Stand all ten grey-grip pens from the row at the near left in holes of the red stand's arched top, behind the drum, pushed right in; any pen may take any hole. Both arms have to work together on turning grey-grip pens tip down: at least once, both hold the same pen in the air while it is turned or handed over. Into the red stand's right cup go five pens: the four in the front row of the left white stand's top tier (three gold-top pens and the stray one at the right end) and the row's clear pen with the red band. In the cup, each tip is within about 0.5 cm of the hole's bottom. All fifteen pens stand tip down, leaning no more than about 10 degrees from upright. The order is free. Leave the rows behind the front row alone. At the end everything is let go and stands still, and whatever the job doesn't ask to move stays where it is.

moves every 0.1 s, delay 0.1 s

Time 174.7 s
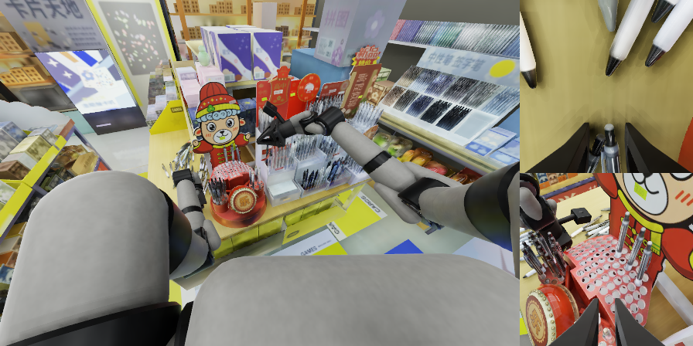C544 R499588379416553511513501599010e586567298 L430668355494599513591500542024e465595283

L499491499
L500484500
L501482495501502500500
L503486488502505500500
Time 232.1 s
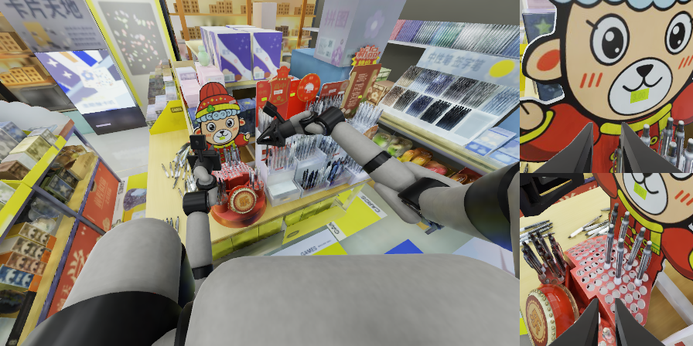C544 R499588379416553511513501599011e586567298 L453591377496499600600501504018e472611246

L477513492490497498500
L467516489488495499500e488498498
L484508494493498499500e488498498
L484510495493497499500
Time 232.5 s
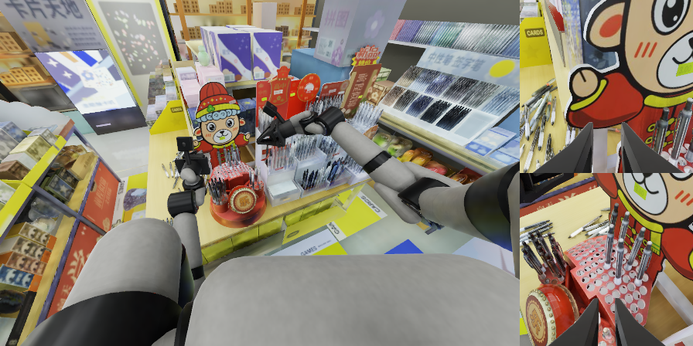C544 R499588379416553511513501599011e586567298 L443596373492512599600500508018e470611245

L478515494490496498500
L472518492489494499500
L476520494488495498507
L478523496486495497507
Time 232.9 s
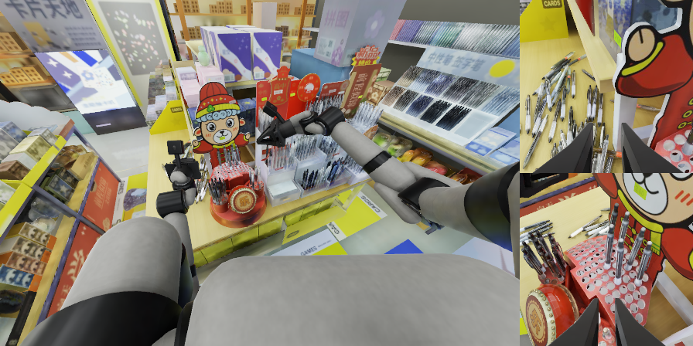C544 R499588379416553511513501599011e586567298 L434603370486526596599500515019e467611246

L480519497488496498505
L483519498487497498500e485495511
L481525498484497497500e482493515
L485518498488498498500
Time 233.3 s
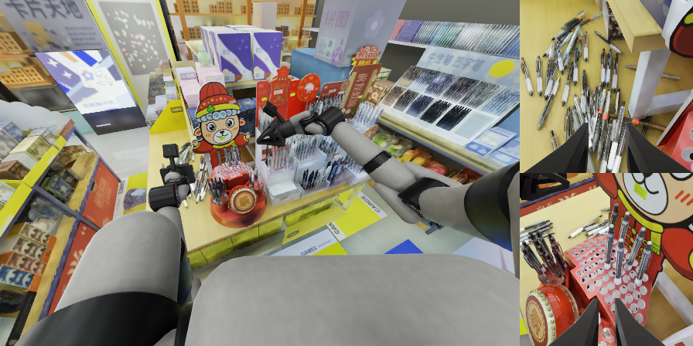C544 R499588379416553511513501599011e586567298 L427613368482545588598499520024e464610250

L487516498489498498500
L486525496485497497500
L487519497489498497500
L490517494490499498500
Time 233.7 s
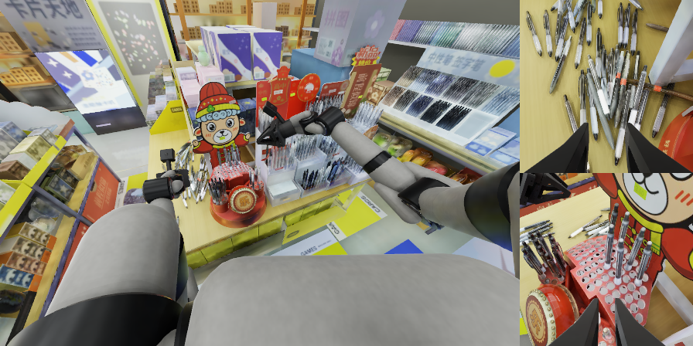C544 R499588379416553511513501599011e586567298 L421623366481561577597499524024e459608255

L489524489486498497500
L490523490487498497500
L491520487489499497500
L493523482488500497500
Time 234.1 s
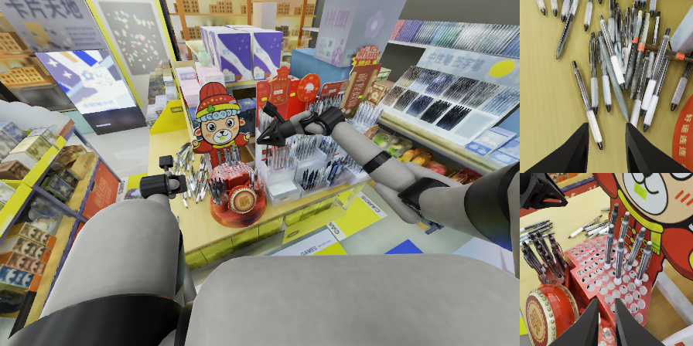C544 R499588379416553511513501599011e586567298 L417632363482573566596500526024e456606257

L492527479487499497500
L494527478487499497500
L495526477488499496500
L495526476488500496500
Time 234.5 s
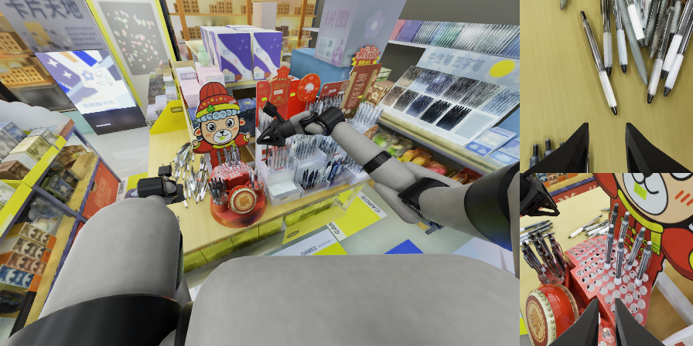C544 R499588379416553511513501599011e586567298 L414643354485584552596500528024e452605257

L497517484492500498500
L498519486490500497500
L498522486488500496500
L497523486488500496500
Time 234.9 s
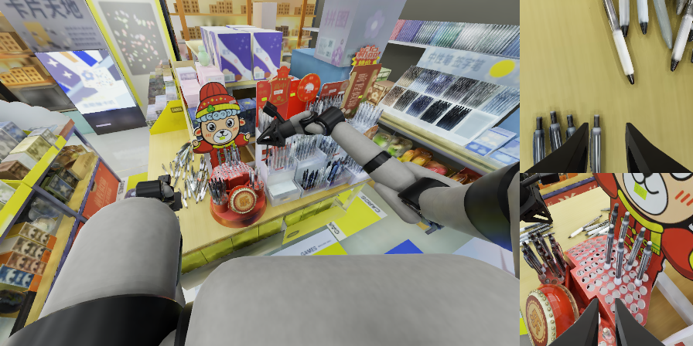C544 R499588379416553511513501599011e586567298 L412652347488591539596500529024e450604257

L498510494493500498500
L500508499493500498500
L500510501492500498500
L500510501492500498500e488487516
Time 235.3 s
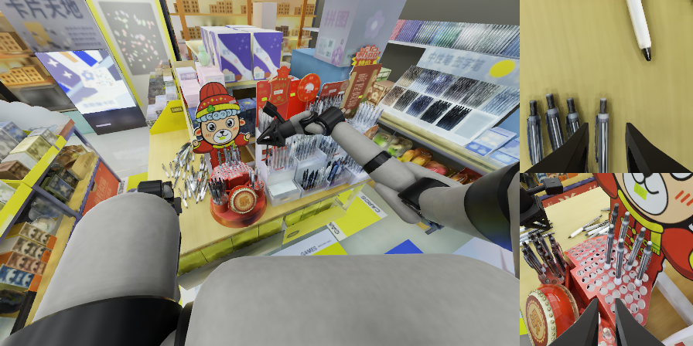C544 R499588379416553511513501599011e586567298 L412659344492596528596500529024e447601261

L498506501493500498500e488488513
L497504501495501499500
L497500502
L499502501497500500500
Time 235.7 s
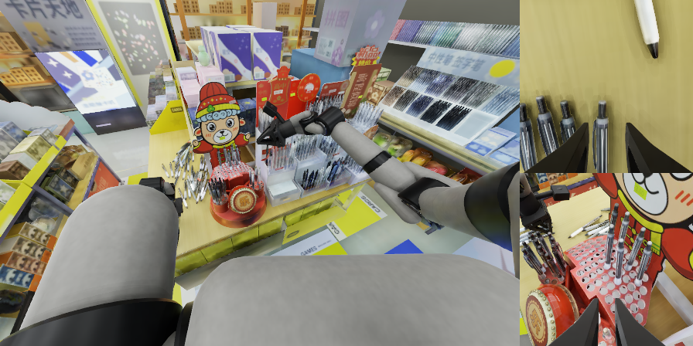C544 R499588379416553511513501599011e586567298 L412662344495598520596499529024e443597266

L498504501495500499500
L499504502495500499500
L499501503497500499500
L498499502
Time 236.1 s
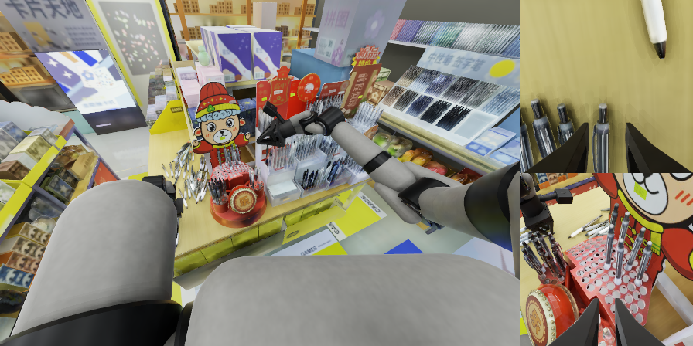C544 R499588379416553511513501599011e586567298 L411665344496599514596499529024e442595269

hold
hold
hold
L499501501
L499504501
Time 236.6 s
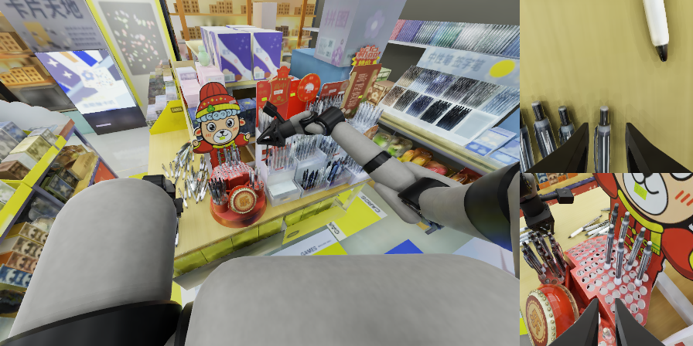C544 R499588379416553511513501599011e586567298 L411665344497599513596499529024e442594270

L500505501
L501505501
L501505502
L500505502
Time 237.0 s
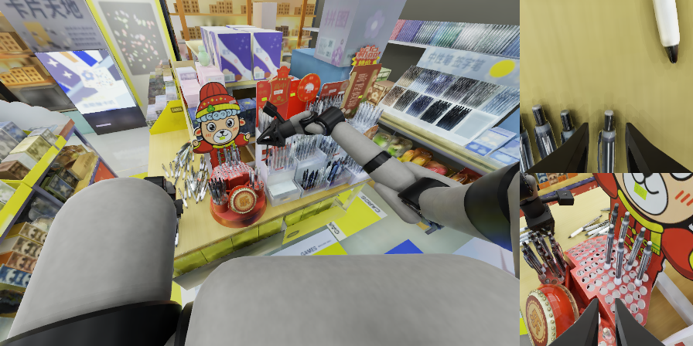C544 R499588379416553511513501599011e586567298 L410667344496599513596500529024e442594271

L501503502
L501502502
L501502502
L501502501e495496501
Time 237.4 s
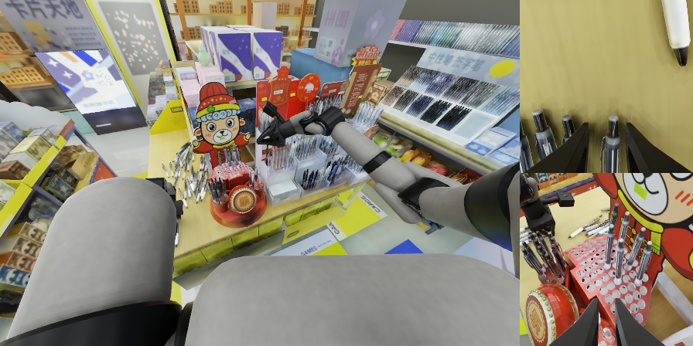C544 R499588379416553511513501599011e586567298 L410668344496599513596500529024e442594271

L501500502e495496501
L503501502
L501500501500500500475
L501500501500501500475
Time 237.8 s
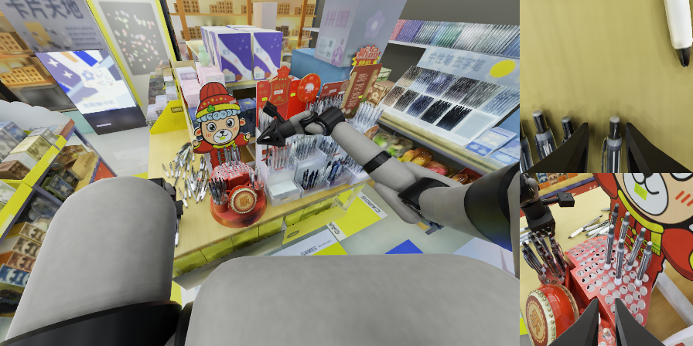C544 R499588379416553511513501599011e586567298 L410669344496599513596500529019e441593271

L501500501500500500486
L501500501500500500489
L501500501500500500489
L501500501500500500489
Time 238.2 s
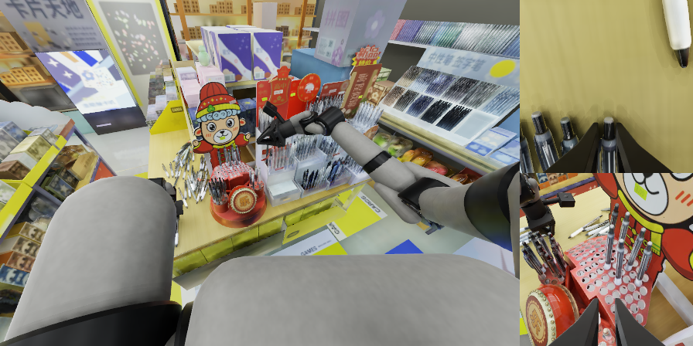C544 R499588379416553511513501599011e586567298 L410669344496599512596500529012e441593271

hold
hold
L501493501504500501490
L500486502508500502490
L502475504513500504490
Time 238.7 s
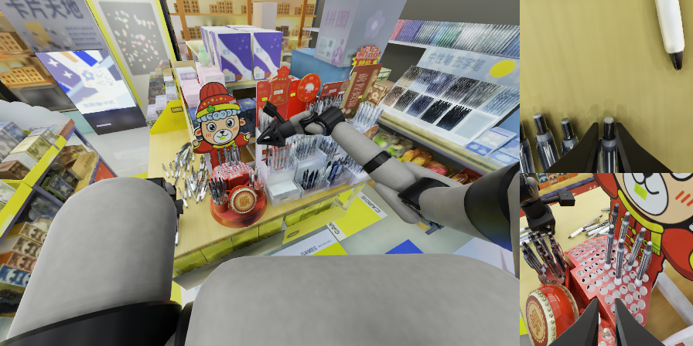C544 R499588379416553511513501599011e586567298 L410667345494599516596501528012e441594269

L505469504516501504490
L512465508518502504490
L514464510518502504490
L517463513519502504490
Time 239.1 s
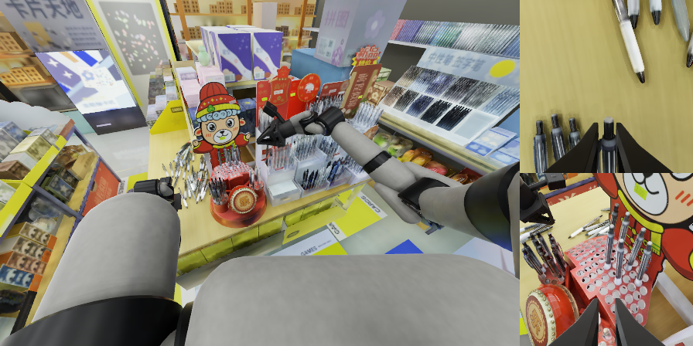C544 R499588379416553511513501599011e586567298 L412653349488591539596501526012e444601258

L515462514519501504490
L515462514519501504490
L515462514520502504490
L515461513520502503490
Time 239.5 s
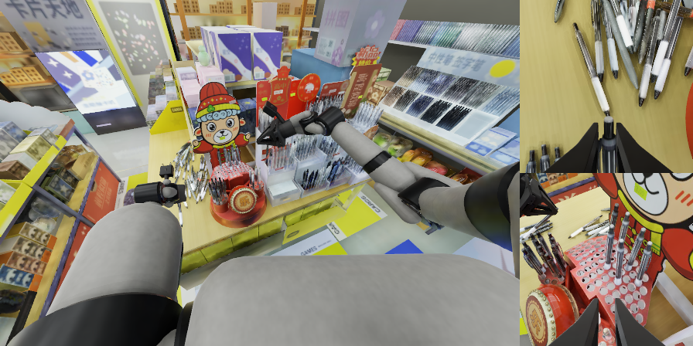C544 R499588379416553511513501599011e586567298 L418637356484576563597501523012e450605251

L514462511519502503490
L515460511519502503490
L515459511520503503490
L515460510520503503490
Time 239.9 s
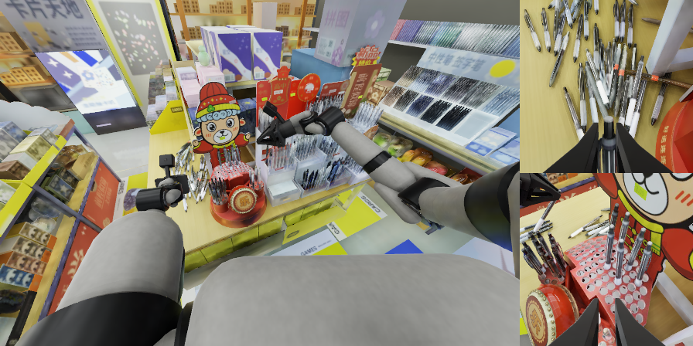C544 R499588379416553511513501599011e586567298 L423621362483555582598500520012e453607245

L517462509519504503490
L519461509519504502490
L518460509519504502490
L518460508520505502490e500499494
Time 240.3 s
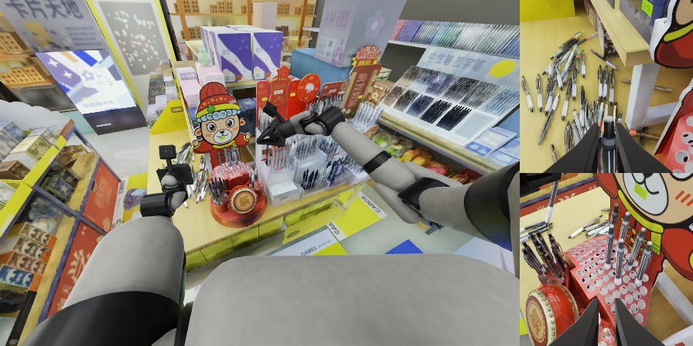C544 R499588379416553511513501599011e586567298 L429605367486529595599499515012e456609241

L518460508520505503490e497499495
L527462510518504502490
L535462513517504502490
L535473513512502501490
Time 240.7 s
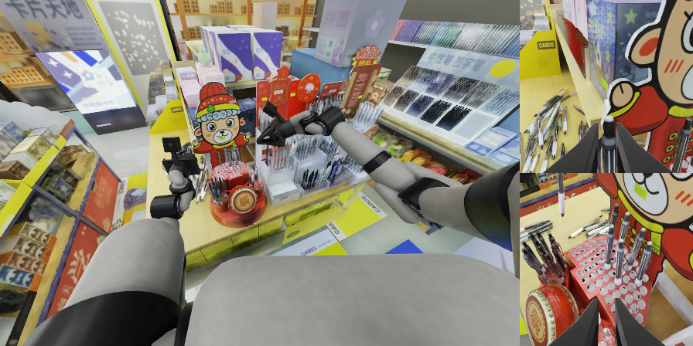C544 R499588379416553511513501599011e586567298 L439590371492502600600499508012e457609240

L532482513507500501490
L532491513503499500490
L520492509
L518494508503499501490
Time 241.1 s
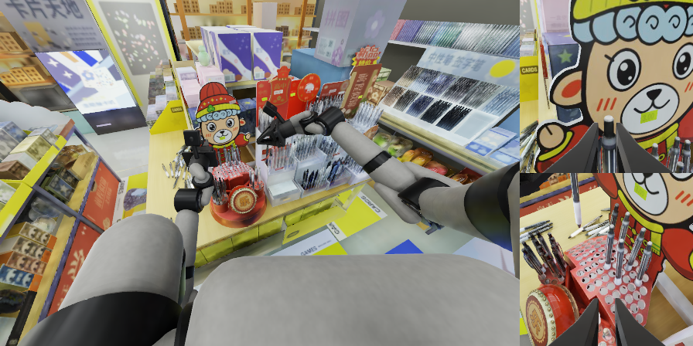C544 R499588379416553511513501599011e586567298 L454584376494494600600500506012e459609245

L518499508e519503508
L523502508e524503508
L516500507501499499490
L511501505
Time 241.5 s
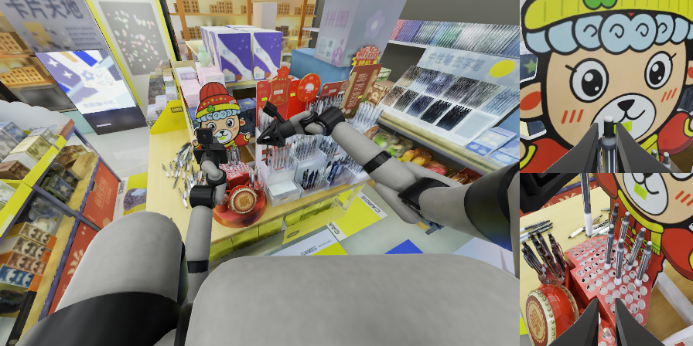C544 R499588379416553511513501599011e586567298 L461584379493491599600501507012e464610248

L504502503
L499503501e515502499
L499507501e517502498
L499508500
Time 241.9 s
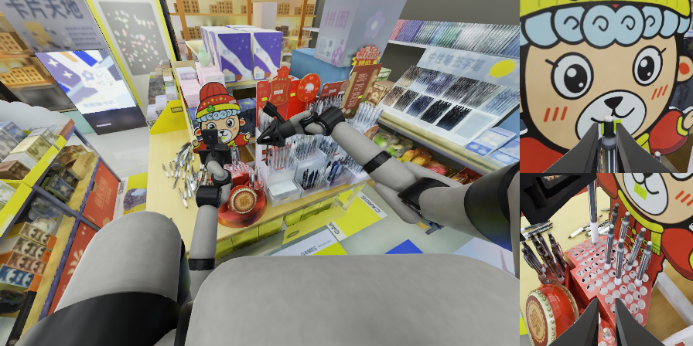C544 R499588379416553511513501599011e586567298 L463585380493490599600501507012e467610249

L498509500
L498508500
L499507500e510501498
L499504500e510500498
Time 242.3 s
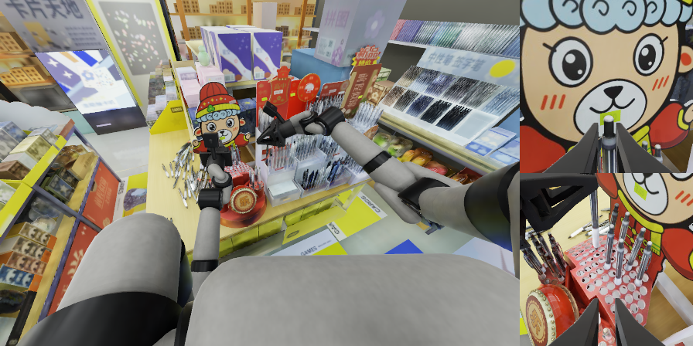C544 R499588379416553511513501599011e586567298 L463588381493490599600501507012e470611249

hold
hold
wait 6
L499502500
L499505500
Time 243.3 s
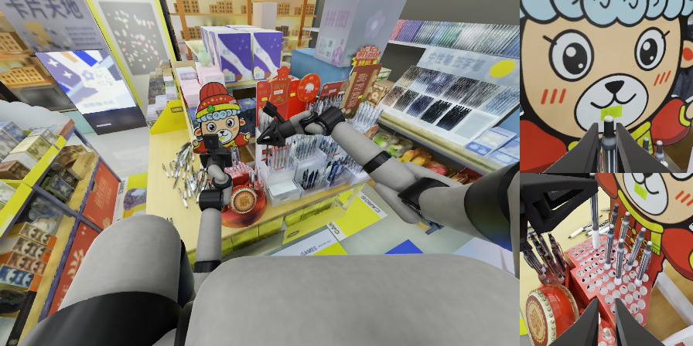C544 R499588379416553511513501599011e586567298 L463589380493490599600500507012e472611248

L499505500
L500506500
L500505500
L500507500
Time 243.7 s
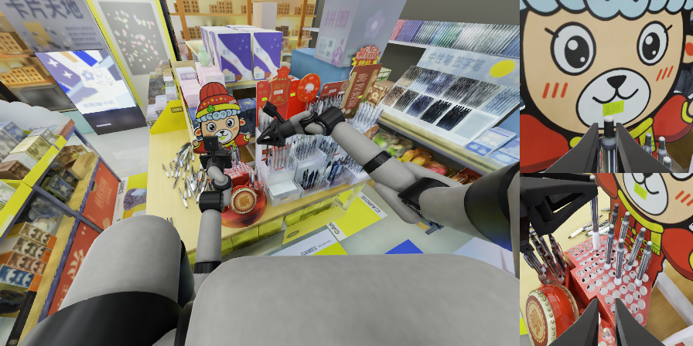C544 R499588379416553511513501599011e586567298 L462591380493490599600501507012e472611248

L500507499e508500498
L500507500e508500498
L500508500
L500506500
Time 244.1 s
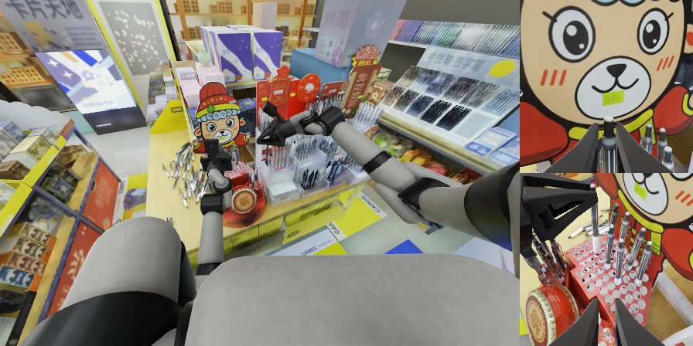C544 R499588379416553511513501599011e586567298 L462594380493490599600501507012e474611247

L500506500
L500507500
L500507500
L501507499
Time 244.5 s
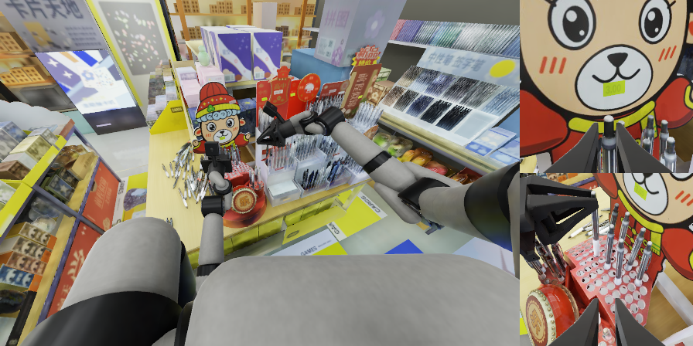C544 R499588379416553511513501599011e586567298 L462596380493490599600501507012e474611247

L501507500
L500506500
L500506500
L500506500
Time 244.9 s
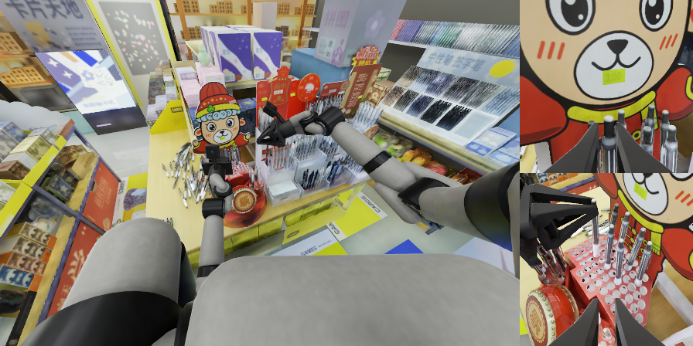C544 R499588379416553511513501599011e586567298 L462599380493490599600501507012e474611247

L500507500
L500507500
L500507500e506500499
L500506500e506500499
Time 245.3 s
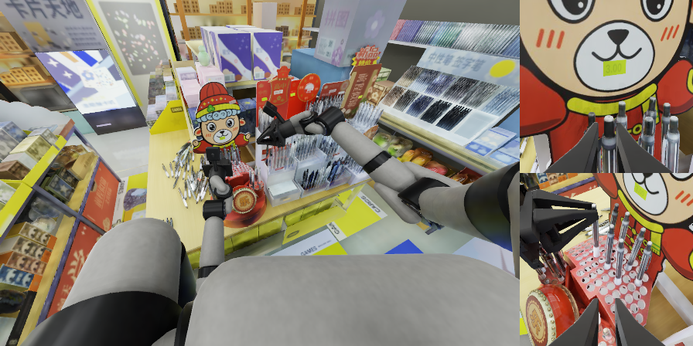C544 R499588379416553511513501599011e586567298 L462601380493490599600501507012e475611246

L501506499
L501506500
L500507500
L500507500
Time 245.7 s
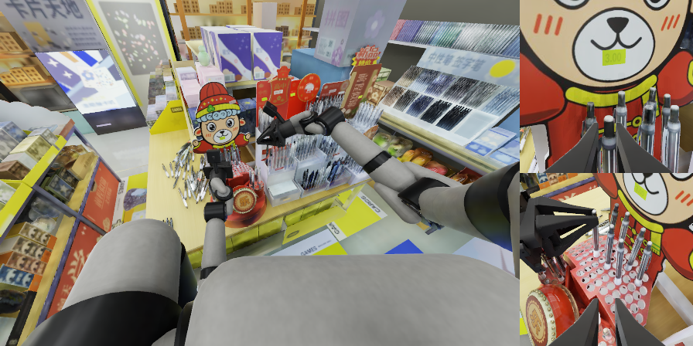C544 R499588379416553511513501599011e586567298 L462603380493490599600500507012e476611246

L500506500
L501506500
L500509500
L500512500
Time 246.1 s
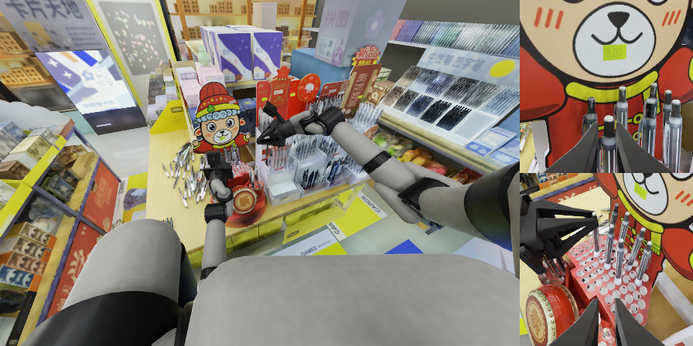C544 R499588379416553511513501599011e586567298 L462604380493489599600501507012e476611246

L500513500
L500500500500500500490
hold
hold
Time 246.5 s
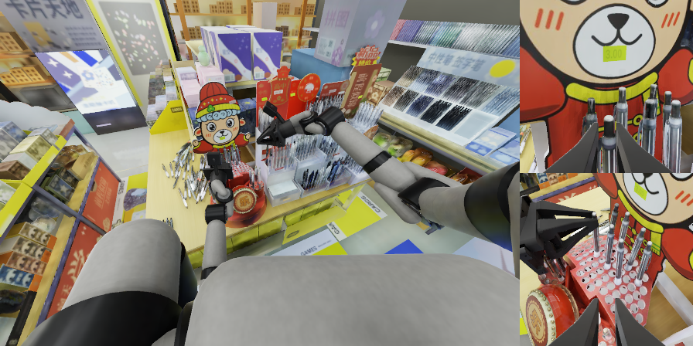C544 R499588379416553511513501599011e586567298 L462604380493487599600501507012e476611246

L500502500
L500502500499500500514
L500502500499500500506
hold
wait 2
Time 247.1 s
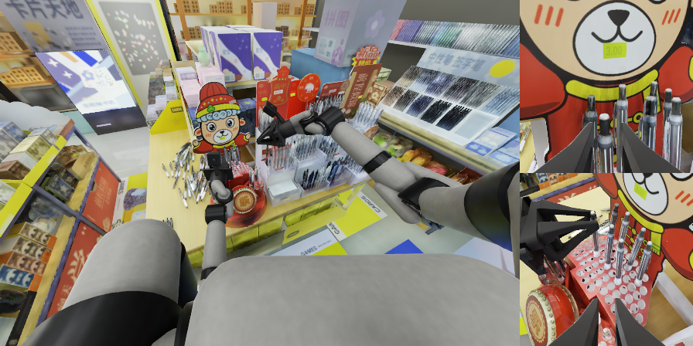C544 R499588379416553511513501599011e586567298 L462605380493488599600501507018e476611246

hold
L500489498
L500479495
L491464491498500500500
L484460488494500499500
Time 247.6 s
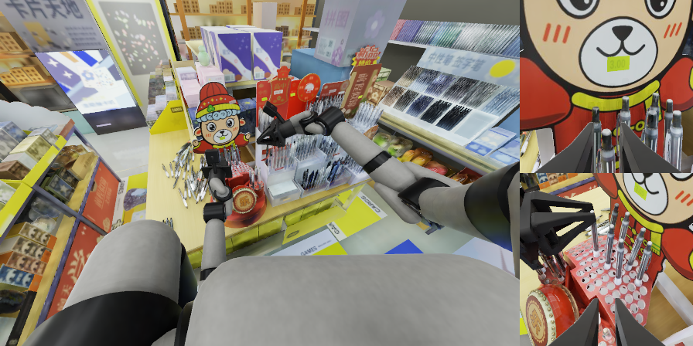C544 R499588379416553511513501599011e586567298 L461600379492490599600500508018e476611245

L473475488491500499500
L468493490489499498500
L469505493487499498500
L473506494489499498500
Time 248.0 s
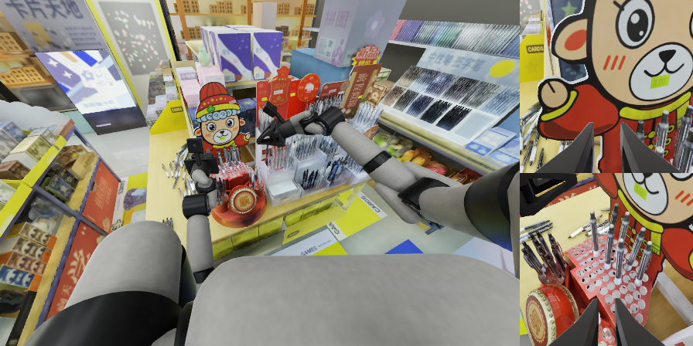C544 R499588379416553511513501599011e586567298 L450594374489505599599500511018e474612244

L474510495490498499500
L473517494489497499500e486498503
L485509497494499499500e488498502
L484509498493498499500
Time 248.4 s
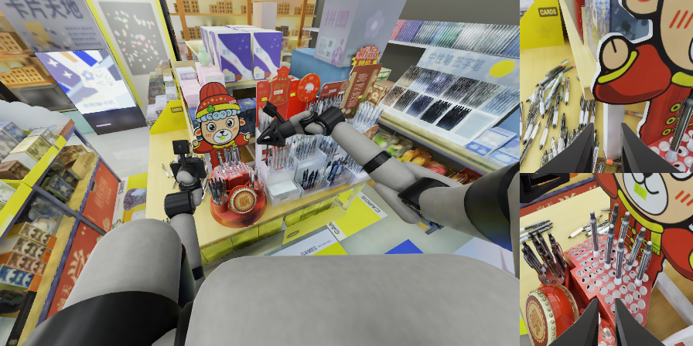C544 R499588379416553511513501599011e586567298 L438600371486520597599500514018e471611245

L479516497490497498500
L473519496488497498500
L477520497488498497500
L477521498487498497500
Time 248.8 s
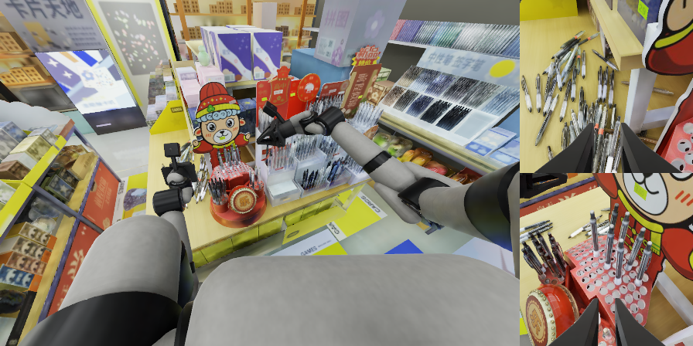C544 R499588379416553511513501599011e586567298 L429608368482535592598500519018e467611247

L481517499489499498500e483494511
L482517500489499497500
L479521499486498497500
L481517499489498498500
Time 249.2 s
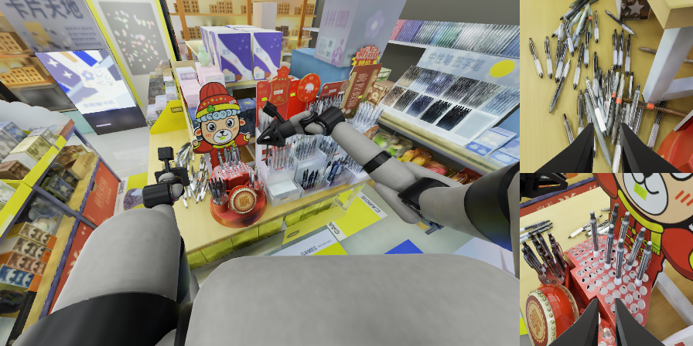C544 R499588379416553511513501599011e586567298 L421618366481552583597499522018e462609251

L484515497490498498500
L482521493488497497500
L482520493488497497500
L485518491490497497500
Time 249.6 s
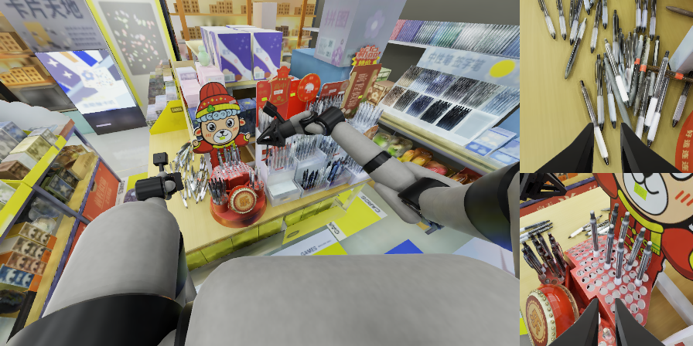C544 R499588379416553511513501599011e586567298 L414627363480567572596499527018e457607256

L485520487490497497500
L484524484489496496500
L486524482489496496500
L488522481490496497500
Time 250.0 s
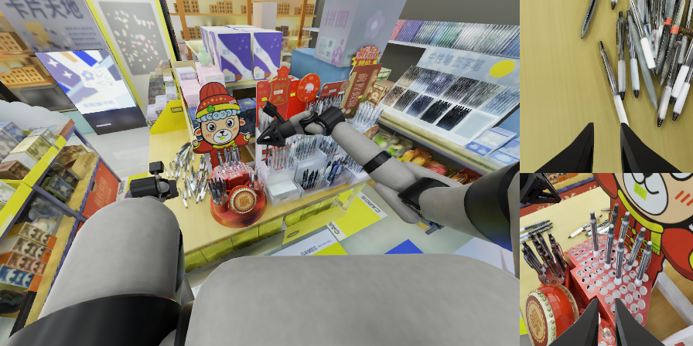C544 R499588379416553511513501599011e586567298 L408637357481578559595499532018e454605258

L488523478490495497500
L492515485493496498500
L491516485493496498500
L490520483491496497500
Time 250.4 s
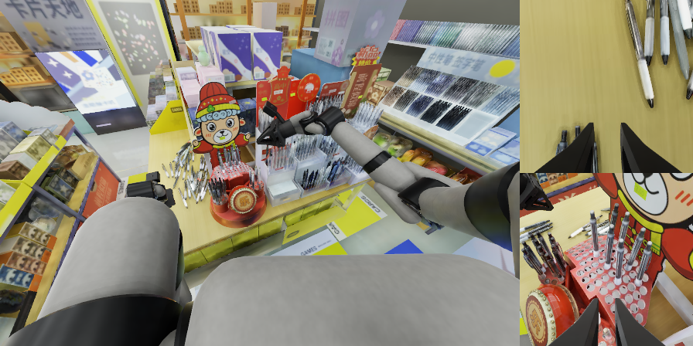C544 R499588379416553511513501599011e586567298 L405646349482586548593498537018e453605258

L487524479490495497500
L490514487493497499500
L493512495494499498500
L494514499493499498500
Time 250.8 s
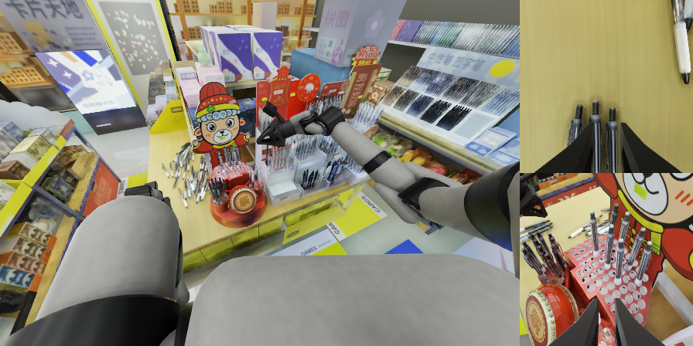C544 R499588379416553511513501599011e586567298 L402655342484592537591499542018e451604259

L495514499493499498500
L498510501494500498500e489491511
L496506501495500498500e489491509
L497502502
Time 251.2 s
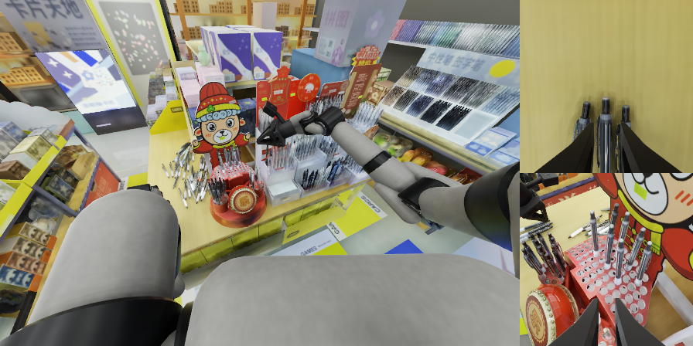C544 R499588379416553511513501599011e586567298 L400661341487595527590500544018e448601263

L498501503499500500500
L500504503498501499500
L499506503497501499500
L497504505497500499500
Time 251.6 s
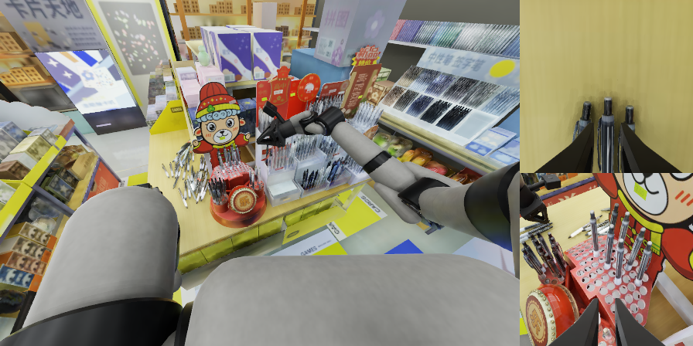C544 R499588379416553511513501599011e586567298 L400664340489597523590500544018e447599265

L497502506
L498499506
L498498505
L499498503
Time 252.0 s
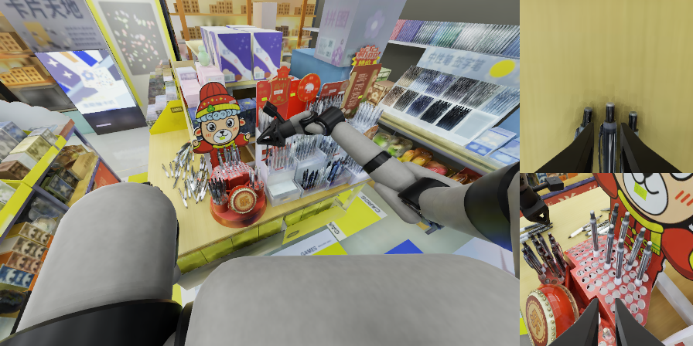C544 R499588379416553511513501599011e586567298 L400665341490597521590500544018e446598268

L499497504
L499497504
L499498504
L499497504
L499498502
